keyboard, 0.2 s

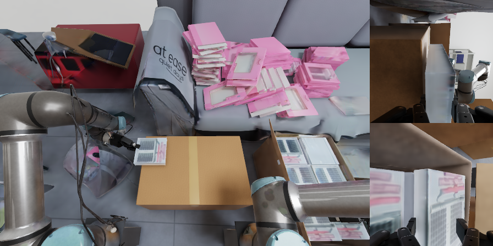R 675 884 19, -77 64 0, -64 -77 0, 63. L -274 860 371, 94 0 -34, 0 -100 0, 37. Camera 778, -1 85 53, 100 1 0

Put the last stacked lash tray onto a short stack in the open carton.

R> d4 L> r10 s5 k4 q1 j1 x37
